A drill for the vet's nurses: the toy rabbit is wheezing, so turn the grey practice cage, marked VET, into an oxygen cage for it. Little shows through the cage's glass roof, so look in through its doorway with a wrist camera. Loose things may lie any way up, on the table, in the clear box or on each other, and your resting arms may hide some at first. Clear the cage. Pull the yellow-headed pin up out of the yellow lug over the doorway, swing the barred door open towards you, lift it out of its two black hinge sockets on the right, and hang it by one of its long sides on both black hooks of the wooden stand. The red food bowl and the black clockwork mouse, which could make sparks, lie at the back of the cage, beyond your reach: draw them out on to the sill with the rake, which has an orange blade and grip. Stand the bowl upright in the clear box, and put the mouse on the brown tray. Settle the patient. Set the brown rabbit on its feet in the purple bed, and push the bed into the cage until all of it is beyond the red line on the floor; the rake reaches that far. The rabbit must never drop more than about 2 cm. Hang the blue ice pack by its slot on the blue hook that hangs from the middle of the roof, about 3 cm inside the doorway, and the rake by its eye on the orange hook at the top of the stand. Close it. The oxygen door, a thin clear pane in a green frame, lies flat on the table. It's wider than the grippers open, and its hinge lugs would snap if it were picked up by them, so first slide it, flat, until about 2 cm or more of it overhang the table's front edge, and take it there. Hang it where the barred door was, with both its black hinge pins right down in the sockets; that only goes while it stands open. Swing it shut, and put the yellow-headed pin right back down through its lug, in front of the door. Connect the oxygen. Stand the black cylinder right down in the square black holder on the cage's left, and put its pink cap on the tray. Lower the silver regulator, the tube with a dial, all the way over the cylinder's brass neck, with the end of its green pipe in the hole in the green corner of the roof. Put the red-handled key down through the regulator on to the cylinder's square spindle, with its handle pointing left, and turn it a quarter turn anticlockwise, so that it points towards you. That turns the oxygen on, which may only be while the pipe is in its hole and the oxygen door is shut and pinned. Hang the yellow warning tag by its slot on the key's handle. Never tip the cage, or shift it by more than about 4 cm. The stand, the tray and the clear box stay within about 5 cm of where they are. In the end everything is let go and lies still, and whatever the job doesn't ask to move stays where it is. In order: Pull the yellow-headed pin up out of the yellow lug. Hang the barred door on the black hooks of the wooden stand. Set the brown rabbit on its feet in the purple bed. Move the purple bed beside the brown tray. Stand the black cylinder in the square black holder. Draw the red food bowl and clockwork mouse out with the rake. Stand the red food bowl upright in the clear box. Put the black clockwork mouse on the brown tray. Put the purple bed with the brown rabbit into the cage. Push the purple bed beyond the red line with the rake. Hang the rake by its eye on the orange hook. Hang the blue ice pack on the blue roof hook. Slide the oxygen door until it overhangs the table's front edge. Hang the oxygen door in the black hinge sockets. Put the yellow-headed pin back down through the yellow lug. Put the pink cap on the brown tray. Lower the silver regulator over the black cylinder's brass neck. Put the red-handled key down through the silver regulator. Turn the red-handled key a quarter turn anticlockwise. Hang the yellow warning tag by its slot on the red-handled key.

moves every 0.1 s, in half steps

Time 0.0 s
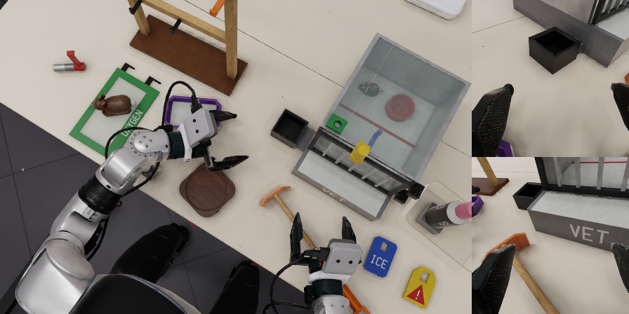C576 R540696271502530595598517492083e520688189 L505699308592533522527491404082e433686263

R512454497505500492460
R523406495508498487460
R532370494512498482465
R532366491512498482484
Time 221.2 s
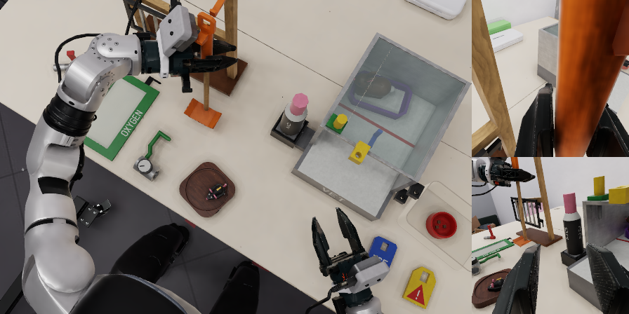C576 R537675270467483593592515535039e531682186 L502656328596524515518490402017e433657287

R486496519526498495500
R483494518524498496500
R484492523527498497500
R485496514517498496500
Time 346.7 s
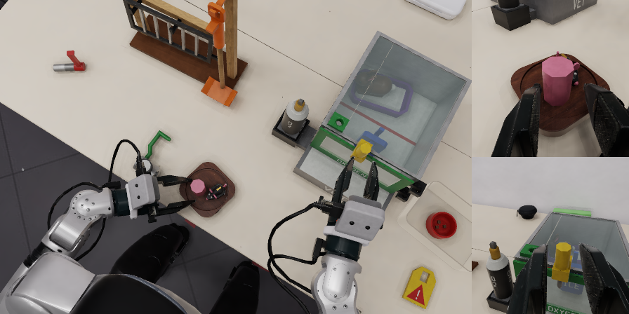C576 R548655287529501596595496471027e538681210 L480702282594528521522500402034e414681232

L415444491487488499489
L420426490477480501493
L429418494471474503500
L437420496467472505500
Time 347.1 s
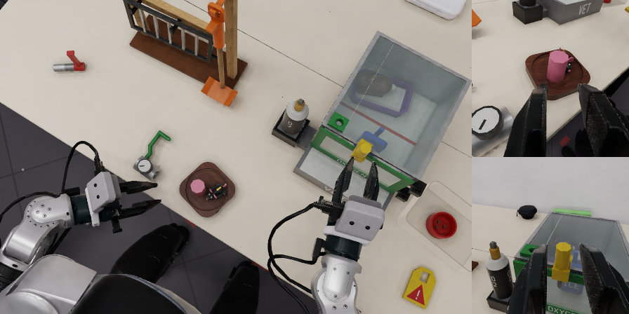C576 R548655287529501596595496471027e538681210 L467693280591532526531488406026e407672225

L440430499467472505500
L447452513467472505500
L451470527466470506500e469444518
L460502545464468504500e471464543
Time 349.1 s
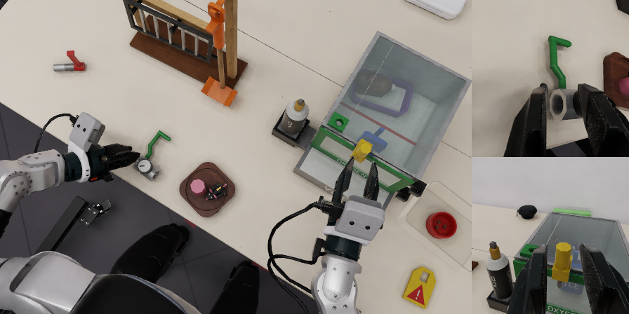C576 R548655287529501596595496471027e538681210 L454702301570561536570450449026e401665248

L492500517
L493496512
L493494512
L495492510
L495492510
L495492510
L495492510
L495492510
L495492510
L495490510
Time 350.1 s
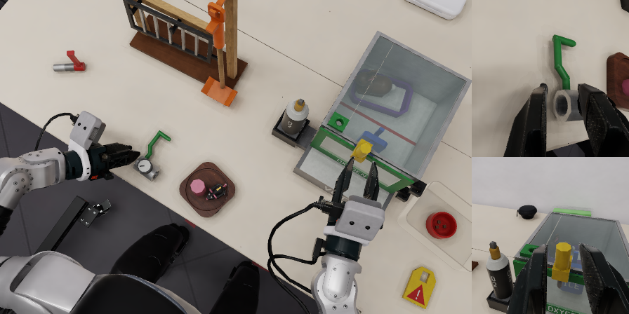C576 R548655287529501596595496471027e538681210 L453703302570562536570450450026e401665249

L495492510
L497494509
L495496508
L497496507
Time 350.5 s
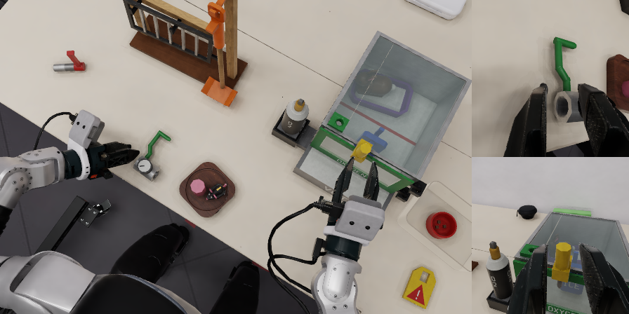C576 R548655287529501596595496471027e538681210 L453702302570562536571449450026e402665249

L497494507
L497496507
L497496507
L497494507
L497494507
L497494507
L497496507
L497496507
L499496506
L499496506
L499496506
L513506513
L528518520
L533528521
L528536517498498504500
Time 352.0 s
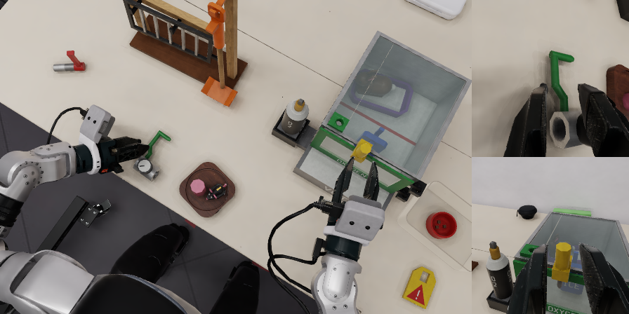C576 R548655287529501596595496471027e538681210 L458703305571560537569449450026e403667252

L521534515499498506500
L519528511
L508520509
L503510505
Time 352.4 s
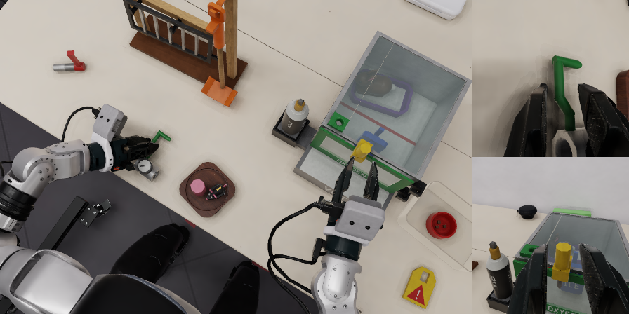C576 R548655287529501596595496471027e538681210 L461708307570562536571449451026e406670255

L499504506501498502474
L501500504501500502474
L501500504503500501487
L499500503503500501490
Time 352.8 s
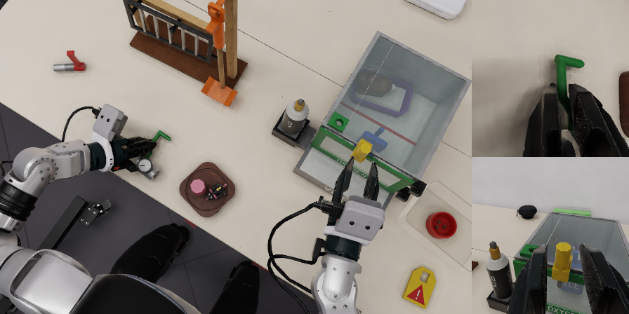C576 R548655287529501596595496471027e538681210 L461708307569562537571450451010e406670255

L499500503503500501490
L499500503500500500490
L501482502
L501466502
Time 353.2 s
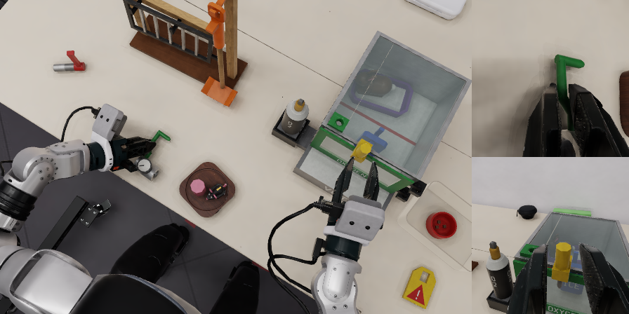C576 R548655287529501596595496471027e538681210 L461708307569563536571450451010e406670256

L502450503
L507442503
L504458502
L504476502
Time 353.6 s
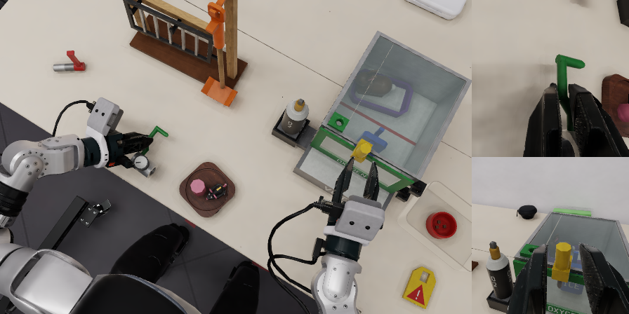C576 R548655287529501596595496471027e538681210 L461701307569563536572450451010e405667257

L502490503
L502492503
L502492503
L502492503
L502492503
L502492503
L502494503
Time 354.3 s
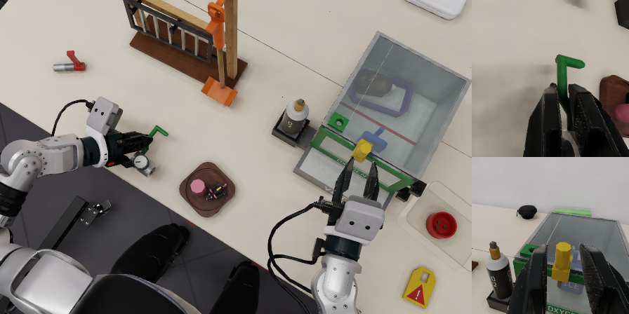C576 R548655287529501596595496471027e538681210 L461700307569563536571450451010e405667257

L501496502
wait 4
L517490501512512500491
L536478500523524499491
L547474503533532503491
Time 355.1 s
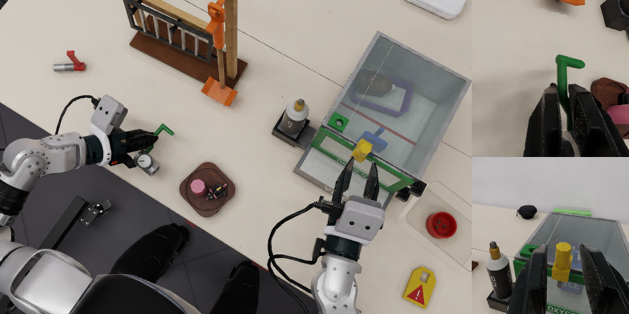C576 R548655287529501596595496471027e538681210 L465697308573559535566453441010e405667258

L548476500533534503491
L548476500531534504491
L546476501531534504491
L546476501533532503491
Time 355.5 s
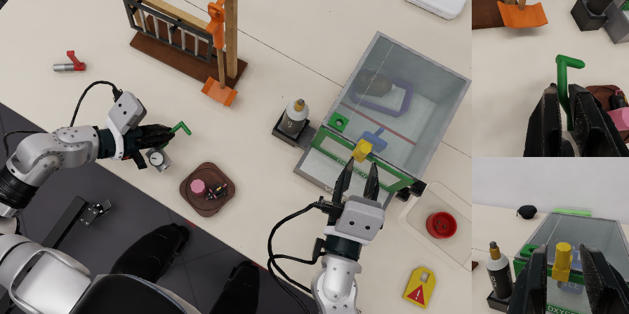C576 R548655287529501596595496471027e538681210 L474691308580553530552467421010e407666263

L546478501532532501491
L548476500532534501491
L547476503533534503491
L546478501533532503491
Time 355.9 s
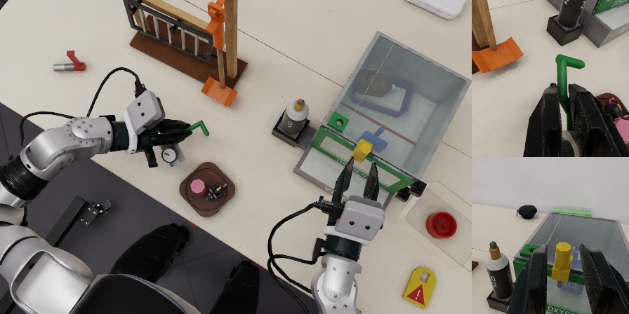C576 R548655287529501596595496471027e538681210 L482687307585547523536480409010e410665268

L545480504533532503491
L544480505533532503491
L544480505533532503491
L544480505533530503491
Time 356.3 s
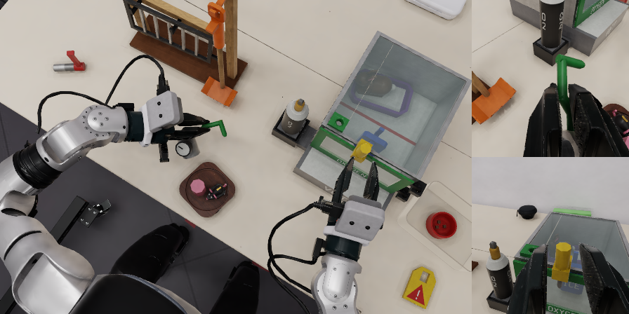C576 R548655287529501596595496471027e538681210 L491681307589543513514501401010e415664274

L545478507534530504491
L549476506535530503491
L553476504535528503491
L558474505538524504491
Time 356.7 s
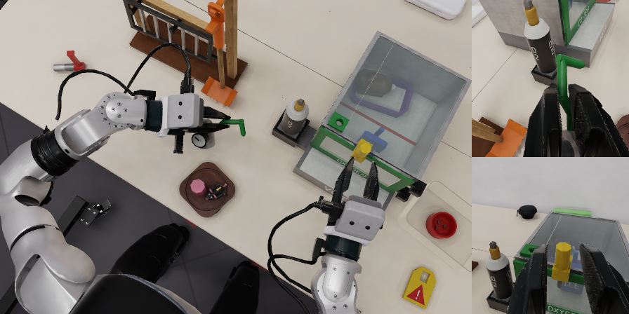C576 R548655287529501596595496471027e538681210 L500675307591542505495521402010e421662280

L559470507541520504491
L565468508544516502491
L568466508546514501491
L570464509546512501491
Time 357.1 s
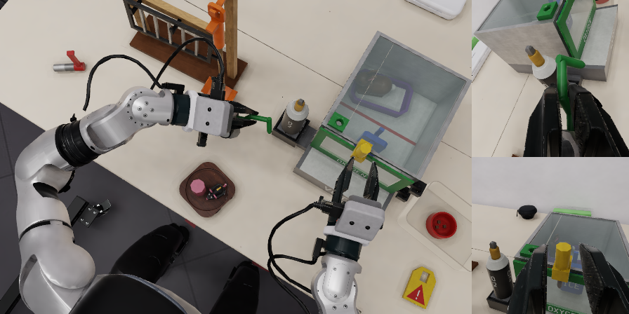C576 R548655287529501596595496471027e538681210 L512669307591541504484544412010e430660285

L571460511549510502491
L571460511549508502491
L571460511549508502491
L571458511549508502491
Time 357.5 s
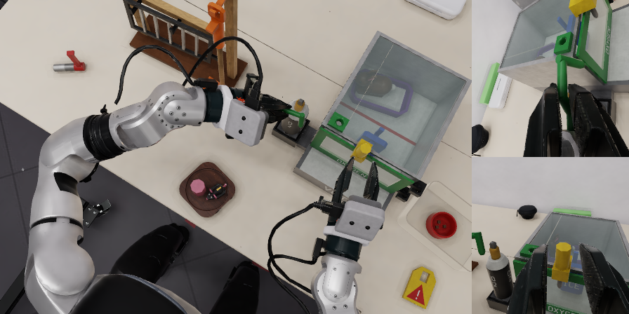C576 R548655287529501596595496471027e538681210 L523662307592539508479563425010e439657288

L573456512549510502491
L574456511550510500491
L573456510550510500491
L550478508536506500491
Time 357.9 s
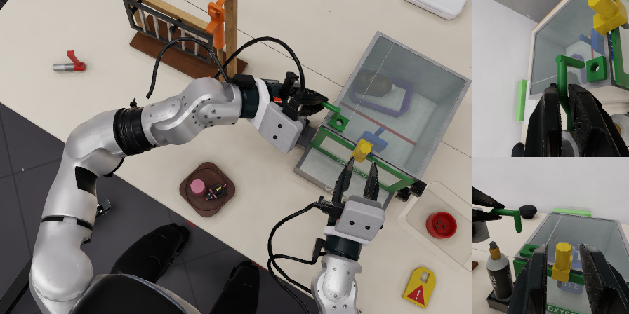C576 R548655287529501596595496471027e538681210 L535655308592537511474580446010e450652290

L527496509522502500491
L512506507512500500491
L511504502511500498491
L513506501511500498491
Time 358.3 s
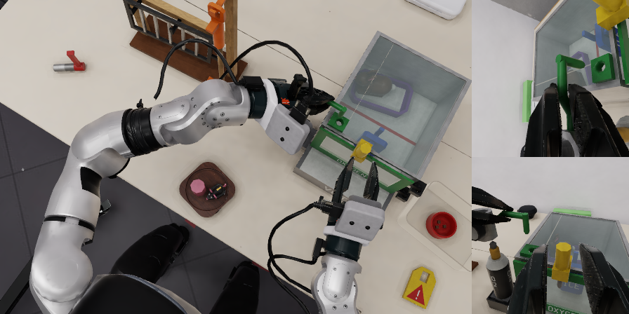C576 R548655287529501596595496471027e538681210 L538657309592536513473584453010e453652290

L513506501511500498491
L510500501509502499491
L508492502506500498491
L507490500506500498491
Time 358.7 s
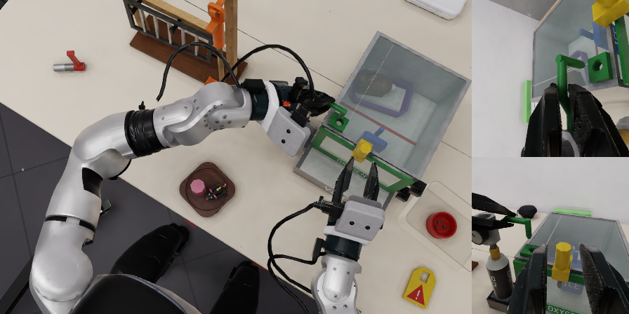C576 R548655287529501596595496471027e538681210 L539659309592536513473585454010e453653289

L507488500506500498491
L506488501506500498491
L506488501506500498491
L506488501506500498491
L507488500506500498491
L507488500506500498491
L506490501
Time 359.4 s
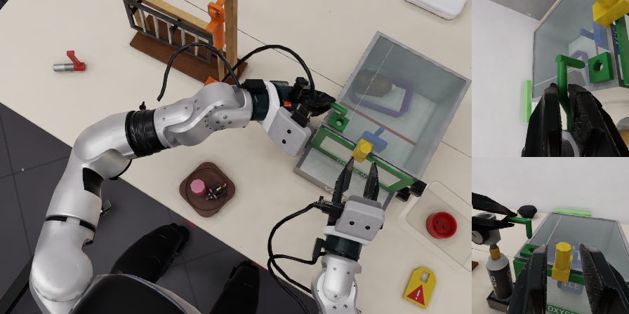C576 R548655287529501596595496471027e538681210 L539659309592536513473585454010e453653289

L504490499
L504488499
L504488499
L504488499
L504490499
L504490499
L504490499
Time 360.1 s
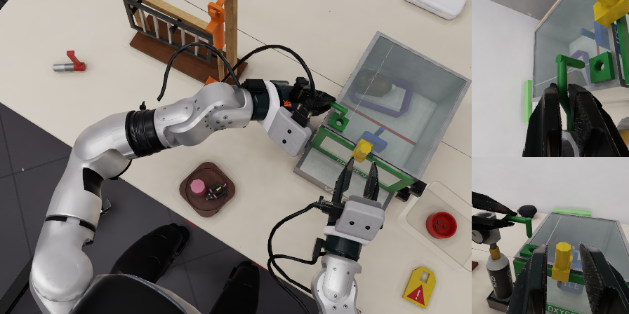C576 R548655287529501596595496471027e538681210 L539659309592536514473585455010e453653289

L504492499
L504492499
L504492499
L504492499
L504492499
L504492499
L504492499
L502496499
hold
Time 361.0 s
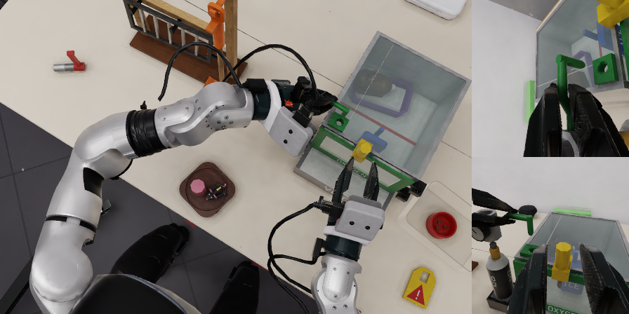C576 R548655287529501596595496471027e538681210 L539658309592536514474586456010e454653289

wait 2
L502502496498498504491
L502504492494494506491
L500504493496496505491
L499502496
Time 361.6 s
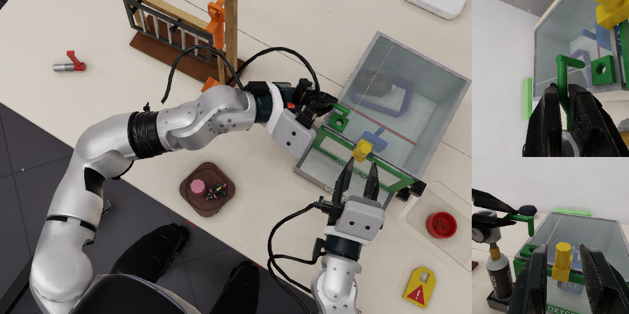C576 R548655287529501596595496471027e538681210 L540658308591538516473585454010e454653289

L501508497
L501514497
L500516500
L500518500
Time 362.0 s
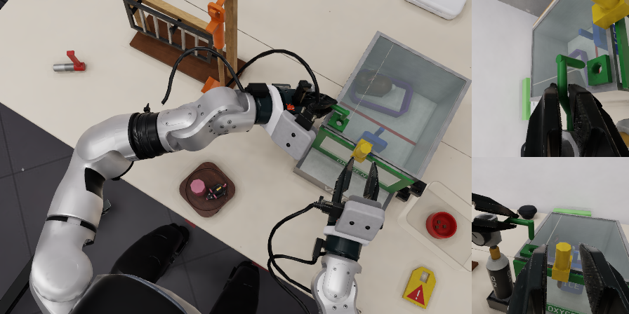C576 R548655287529501596595496471027e538681210 L540659308591538516473585454010e454653289

L500518500
L500518500
L500518500
L500520500
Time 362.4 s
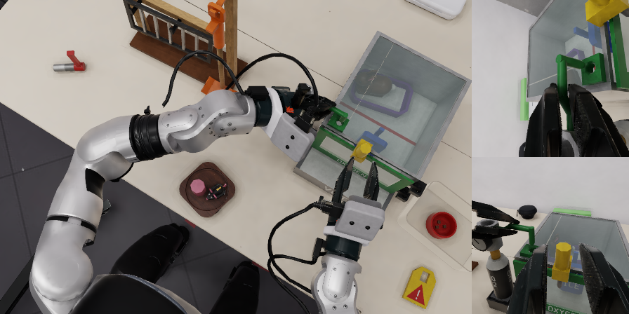C576 R548655287529501596595496471027e538681210 L540662308591538516473585454010e454655289

L500518500
L500518500
L500520500
L500520500
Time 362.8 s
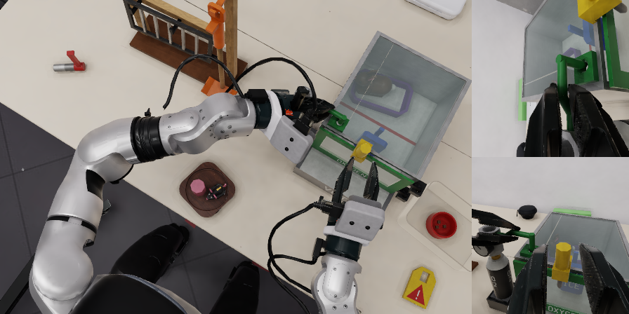C576 R548655287529501596595496471027e538681210 L540664308591538516473585454010e453656289

L500520500
L500520500
L500518500
L500512500
